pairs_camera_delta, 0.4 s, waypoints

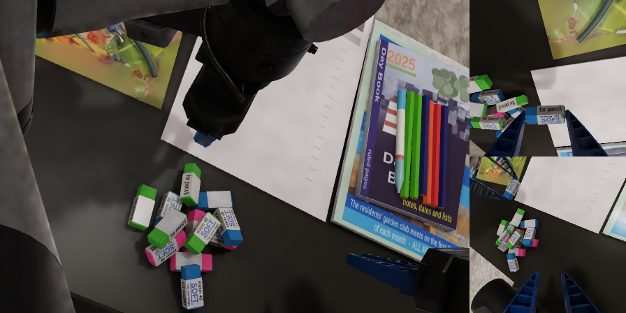R 131 106 755, -79 -17 59, 59 9 80, 26. L -23 -37 777, -29 40 87, 38 -78 49, 43. Camera 708, 49 -27 -83

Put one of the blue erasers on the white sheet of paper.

R: position x=-68 y=-12 z=-2 rotation rx=-3.3 ry=+11.8 rz=-1.7 grip=-1 | L: position x=+0 y=-22 z=+7 rotation rx=+4.2 ry=-1.3 rz=-6.8 grip=-11
